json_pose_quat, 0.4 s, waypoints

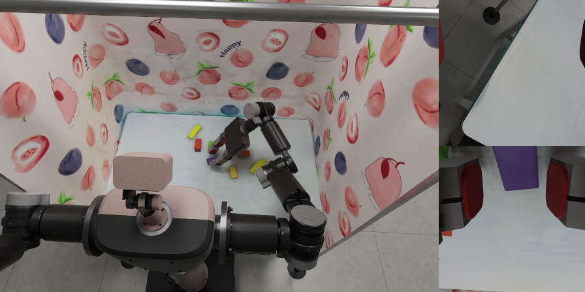R 465 -99 30, -8 54 -84, -99 -15 0, 51. L 262 479 362, 58 -5 -82, 46 -80 38, 105. Camera -209 -175 1231, 53 3 -85, 6 -100 0
{"right": {"position": [0.465, -0.099, 0.030], "rotation": [0.187, -0.726, 0.626, 0.215], "gripper": 0.051}, "left": {"position": [0.262, 0.479, 0.362], "rotation": [0.117, 0.907, 0.291, 0.280], "gripper": 0.105}}

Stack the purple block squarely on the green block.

{"right": {"position": [0.464, -0.096, 0.024], "rotation": [0.188, -0.726, 0.626, 0.215], "gripper": 0.053}, "left": {"gripper": 0.106}}
